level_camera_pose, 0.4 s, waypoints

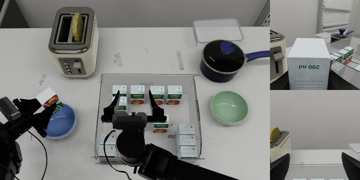R -9 624 346, 2 1 100, 100 -1 -2, 81. L -272 704 365, 71 1 70, 70 -7 -71, 36. Camera 898, -1 87 50, 100 1 0
R498656337502501600600499498081 L432676341571501570570493429036

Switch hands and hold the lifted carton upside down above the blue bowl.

R498656337502501600600499498082 L453670346585505553549453426024
